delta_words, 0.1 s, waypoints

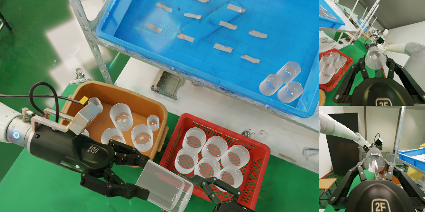R 26 527 40, -88 -12 45, 45 -2 89, 65. L -15 517 61, 94 -2 -35, -28 -64 -72, 66. Camera 886, 0 92 38, 100 0 0

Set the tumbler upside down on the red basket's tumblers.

R near 1 tipaway 0 close 41 L right 0 tipleft 1 open 20
